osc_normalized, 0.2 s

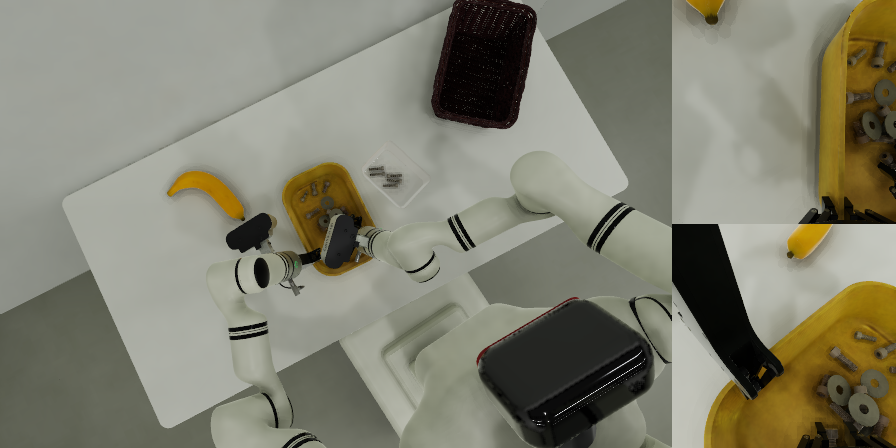R 338 67 28, 37 20 -91, 66 -74 10, 21. L 318 158 49, -7 -29 -96, -8 -95 29, 9. Camera 273 122 1007, 9 -5 -99, -53 -85 0

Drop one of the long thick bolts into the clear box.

[0.010, 0.004, -0.022, 0.000, 0.000, 0.000, 0.33, 0.000, 0.000, 0.000, 0.000, 0.000, 0.000, 0.84]
